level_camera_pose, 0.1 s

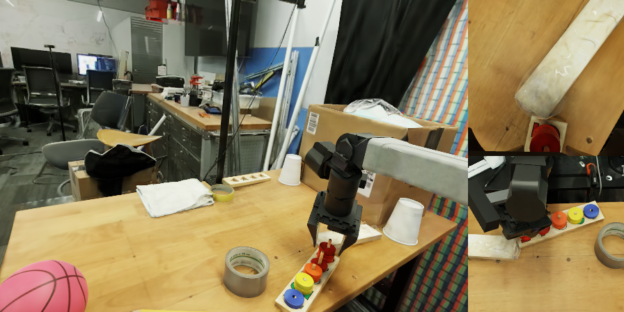R 251 361 486, 17 94 31, 89 -1 -46, 51. Camera 409, 3 32 95, 100 -10 0
R563590372517594531589499454051

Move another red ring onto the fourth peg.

R563590372517593531589499454049
